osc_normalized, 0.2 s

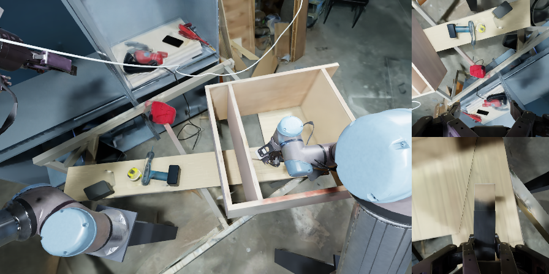R 439 -155 58, 2 0 -100, -100 -7 -2, 36. L 371 492 606, 46 3 -89, -3 100 2, 88. Camera 74 18 966, 41 15 -90, 19 -98 -8

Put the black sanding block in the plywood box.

[-0.026, -0.010, -0.056, 0.000, 0.000, 0.000, 1.00, 0.000, 0.000, 0.000, 0.000, 0.000, 0.000, -1.00]
